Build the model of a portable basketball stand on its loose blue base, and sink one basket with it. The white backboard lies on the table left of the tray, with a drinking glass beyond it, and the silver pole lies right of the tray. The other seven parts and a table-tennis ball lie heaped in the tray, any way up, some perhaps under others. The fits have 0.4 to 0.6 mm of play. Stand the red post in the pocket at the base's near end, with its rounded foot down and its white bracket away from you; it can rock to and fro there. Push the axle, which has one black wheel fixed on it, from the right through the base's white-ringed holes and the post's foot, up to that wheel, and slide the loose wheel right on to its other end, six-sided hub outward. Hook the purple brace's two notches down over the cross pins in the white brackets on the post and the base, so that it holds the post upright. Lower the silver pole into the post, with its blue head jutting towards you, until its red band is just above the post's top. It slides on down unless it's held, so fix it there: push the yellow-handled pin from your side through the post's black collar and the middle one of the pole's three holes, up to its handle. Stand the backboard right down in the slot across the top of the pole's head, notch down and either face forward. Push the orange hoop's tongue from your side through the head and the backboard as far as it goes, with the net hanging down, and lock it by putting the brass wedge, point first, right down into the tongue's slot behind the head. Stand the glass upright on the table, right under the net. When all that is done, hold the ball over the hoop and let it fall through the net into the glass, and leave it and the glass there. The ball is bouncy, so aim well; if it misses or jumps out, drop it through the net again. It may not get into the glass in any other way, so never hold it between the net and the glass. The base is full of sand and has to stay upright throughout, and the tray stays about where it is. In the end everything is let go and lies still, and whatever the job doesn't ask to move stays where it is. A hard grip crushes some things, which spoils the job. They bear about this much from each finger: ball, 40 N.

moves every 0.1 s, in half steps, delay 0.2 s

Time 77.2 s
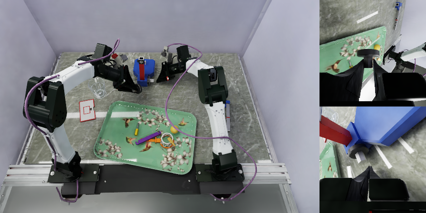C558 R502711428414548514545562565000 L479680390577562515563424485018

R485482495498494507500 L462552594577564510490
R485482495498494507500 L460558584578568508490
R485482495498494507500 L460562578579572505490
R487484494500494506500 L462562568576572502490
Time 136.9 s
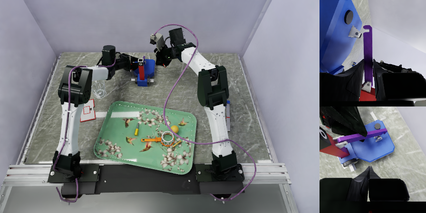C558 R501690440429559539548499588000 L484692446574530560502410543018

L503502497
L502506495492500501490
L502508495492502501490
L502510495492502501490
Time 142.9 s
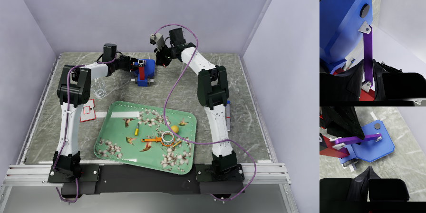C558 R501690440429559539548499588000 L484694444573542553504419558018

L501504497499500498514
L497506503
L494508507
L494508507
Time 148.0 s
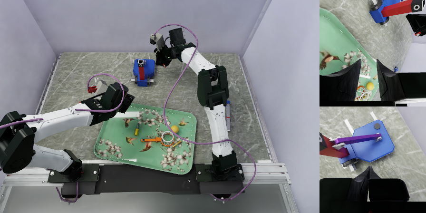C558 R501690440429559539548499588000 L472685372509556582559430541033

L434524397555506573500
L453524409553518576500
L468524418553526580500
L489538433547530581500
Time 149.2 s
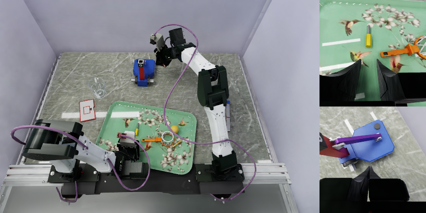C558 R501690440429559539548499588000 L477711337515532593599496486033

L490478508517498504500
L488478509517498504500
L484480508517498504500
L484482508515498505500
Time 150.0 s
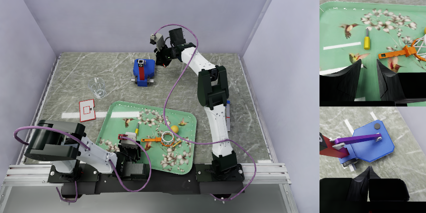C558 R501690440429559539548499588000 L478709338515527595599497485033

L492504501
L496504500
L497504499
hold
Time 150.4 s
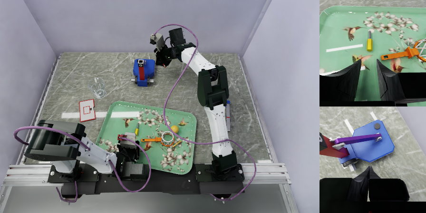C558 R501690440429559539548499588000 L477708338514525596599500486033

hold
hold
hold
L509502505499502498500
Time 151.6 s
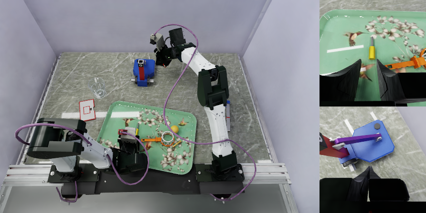C558 R501690440429559539548499588000 L476709345512524596599500487033

L521516522497508497500
L525510514496508495500
L525506509496506495500
L520504507497506497500
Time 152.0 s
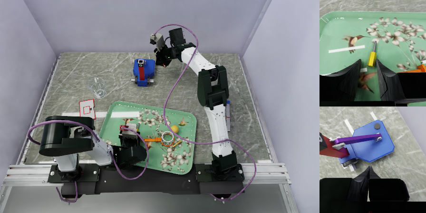C558 R501690440429559539548499588000 L476711350512524596599502488033

L519502503497506497500
L519502503497506497500
L517502504497504497500
L517502504497504497500
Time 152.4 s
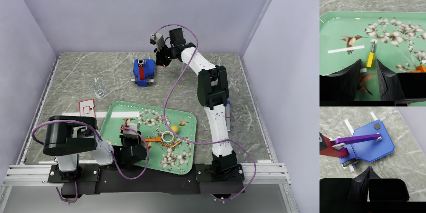C558 R501690440429559539548499588000 L477712350512524596599501487033

L516502502497504497500
L514502503
L513502499
L511502500
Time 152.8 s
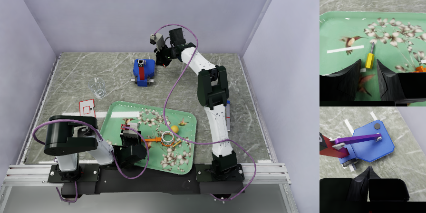C558 R501690440429559539548499588000 L478712351513525596599500486033

L508502499
hold
hold
hold
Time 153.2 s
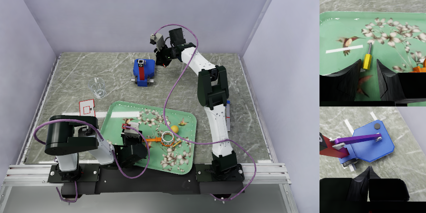C558 R501690440429559539548499588000 L479712351514525596599500485033

hold
L506496500501506497500
L514492499500514496500
L515488500500522496500
L506486500502526495500
L491488504504524499500
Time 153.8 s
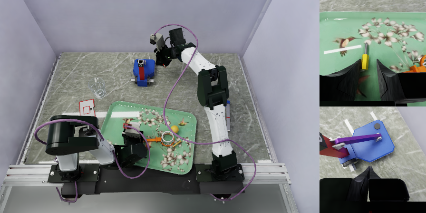C558 R501690440429559539548499588000 L482712351520526594598499480033

L484490504506520500500
L484494504504512500500
L484498502504506500500
L486500501
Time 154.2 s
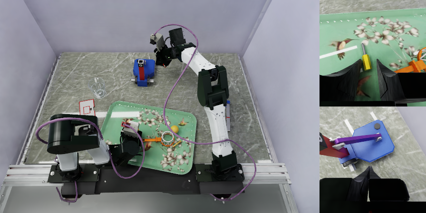C558 R501690440429559539548499588000 L481712351529526592595499470033

L483502500503500503500
L483502500
L481502501
L480502499
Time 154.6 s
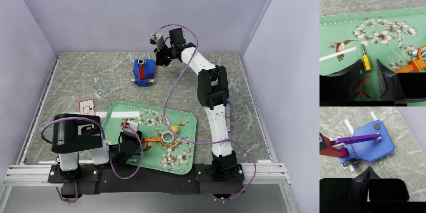C558 R501690440429559539548499588000 L481712351532525591595499468033

L480502499
L480502499
L483502500
L486502501
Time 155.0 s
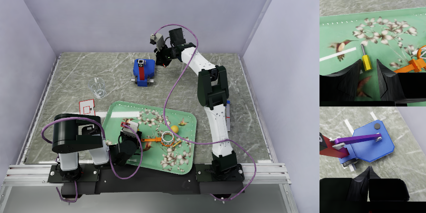C558 R501690440429559539548499588000 L481712351532525591594499467033

L490502502
L490502502
L493502503
L493502503
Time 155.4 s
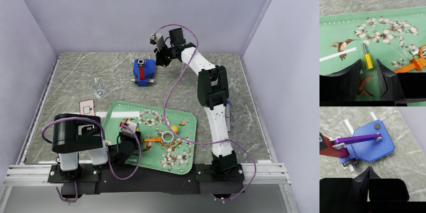C558 R501690440429559539548499588000 L480712351532525591594499467033

L494502502
L496502500
L496502500
L496502500
hold
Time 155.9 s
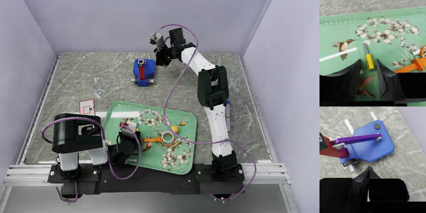C558 R501690440429559539548499588000 L479712351531525592595500468033

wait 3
L494506500499494503500
L488510498497488503500
L485512500496478506500
L487512499497472508500
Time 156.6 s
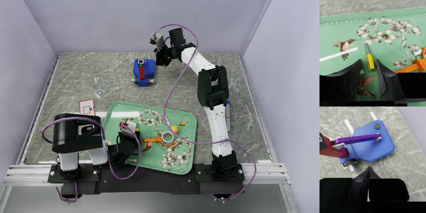C558 R501690440429559539548499588000 L478712352530525592595500469033

L493506498496468506500
L500502496497468503500
L509496496496474501500
L516494496497480497500
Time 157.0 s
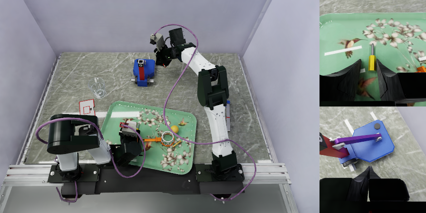C558 R501690440429559539548499588000 L477712353516525595599500483033

L517496495498490494500
L518498497497496493500
L517502495497500493500
L516504496
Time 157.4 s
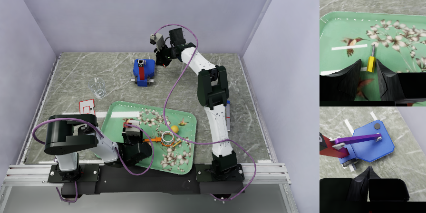C558 R501690440429559539548499588000 L478712353505526597600502495033

L516502496
L516502496
L516502496
L517502495
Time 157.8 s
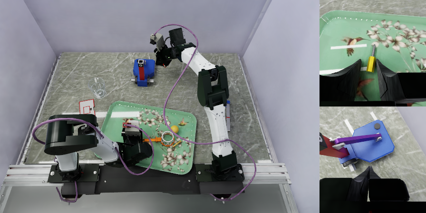C558 R501690440429559539548499588000 L477712353504526597600501495033

L517502495
L516502496
L516502496
L516502496
L514502497
L514502497
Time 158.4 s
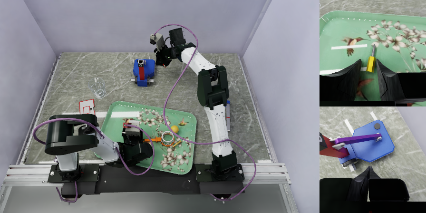C558 R501690440429559539548499588000 L478712353504525597600501496033

L510502498
L510502498
L508502499
L508502499
L506502498
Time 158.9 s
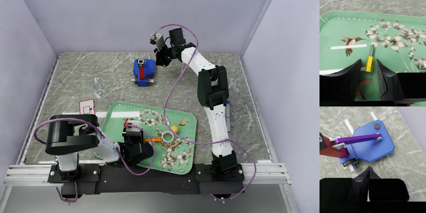C558 R501690440429559539548499588000 L478712353504526597600501495033

L504500499
hold
hold
L502500499498500501473
L502500499498500501473
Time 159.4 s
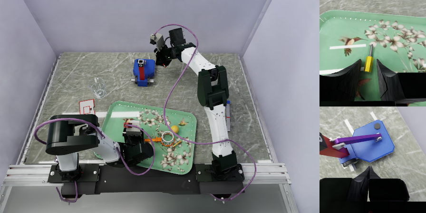C558 R501690440429559539548499588000 L479712353505526597600500495033

L500502500500500500481
L496502500501500502491
L496500500501500502491
L496500500501500502491
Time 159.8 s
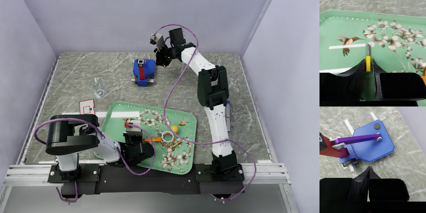C558 R501690440429559539548499588000 L480712353506526596600499494015

L491500499500500504490
L488498498498500507490
L484482498500500511490
L484466498499500513490
L487444499499498509490
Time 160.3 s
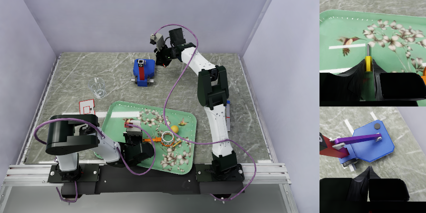C558 R501690440429559539548499588000 L480712353506526596600500494015

L491424504503496503490
L500416511509494494490
L503420512511492489490
L498442512512492493490
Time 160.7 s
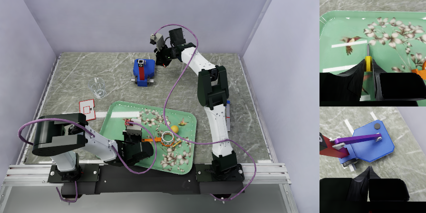C558 R501690440429559539548499588000 L479708351508532594599504490015

L494456513512490497490
L494462513511490496490
L497462514513490495490
L499462513512490493490
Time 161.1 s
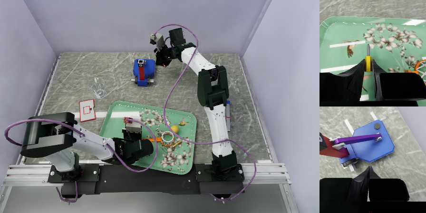C558 R501690440429559539548499588000 L480704351509532594599503490015

L499462513514490492490
L499462513512492493490
L494468513512492493490
L493476509509492496490
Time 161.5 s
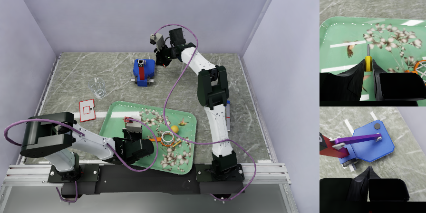C558 R501690440429559539548499588000 L480703351508532594600502490015

L493486509508494499490
L495496504
L497500503
L498504501
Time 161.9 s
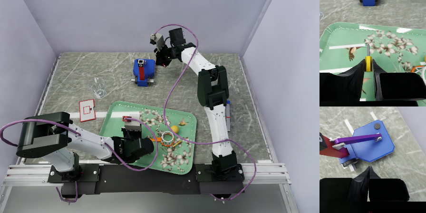C558 R501690440429559539548499588000 L480699352507527596600499493015

L498506501
L499506498
L499508498
L497508499
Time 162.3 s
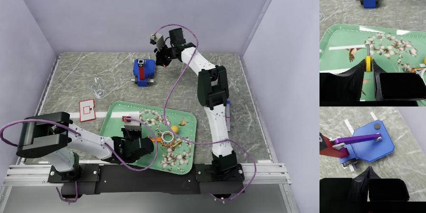C558 R501690440429559539548499588000 L480699352506526596600498494015

L497508499
L497508499
L497508497
L497508497
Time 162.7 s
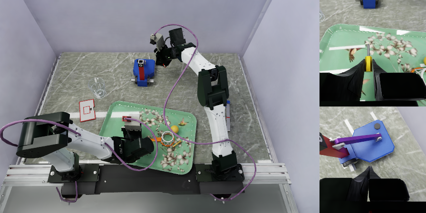C558 R501690440429559539548499588000 L480699352506526596600499494015

L497506499
L497506499
R515502494495506498534 L497504499
R528504489491514495534 L499504498
R557508471481526490528 L497504499
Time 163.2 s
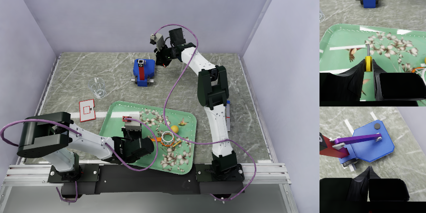C558 R501690440429559539548499588003 L480699352506526596600500494015

R581504455475536486500 L497504499
R610484440473544485500 L497504499
R629466434474550482500
R639468426474554482500
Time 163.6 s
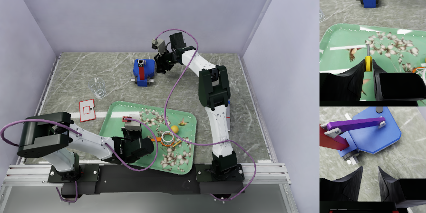C558 R506697435435566537555506584033 L480699352506526596600500494015

R639484417469554482500
R636502408464554480500
R634514402462552480500
R635516400460552479500
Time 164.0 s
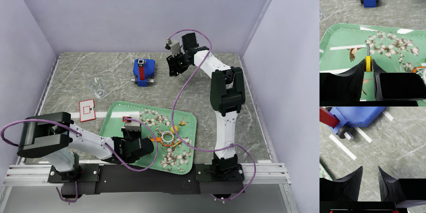C558 R525693424449575542573511568033 L480699352506526596600500494015

R636516397460552479500
R637512401462552479500
R637512401462550479500
R637516399460548479500
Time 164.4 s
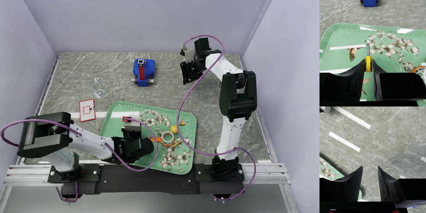C558 R543695412465586538587514547033 L480700352506527596600500494015

R635518400460548481500
R636522397459548482500
R632524394458546480500
R630522393458544480500
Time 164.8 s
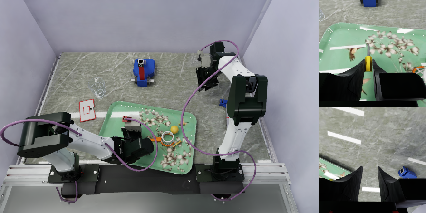C558 R563698401480593530596513524033 L480700352506527596600500494015

R627522390457542483500
R613518393460540486500
R602518398461536488500
R571516414467528492500
